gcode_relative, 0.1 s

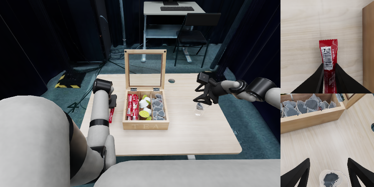R 524 -214 164, 38 56 -74, 91 -35 21, 57. L 563 220 40, 37 -15 -92, -7 -99 13, 17. Base. Camera 64 62 653, 70 0 -72, -1 -100 0

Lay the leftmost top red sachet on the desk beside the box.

T1 G91 G1 X0.5 Y15.5 Z-1.4 A-1.0 B0.5 C0.4 S58.7
T2 G91 G1 X0.5 Y0.5 Z-4.0 A0.0 B0.0 C0.0 S13.2
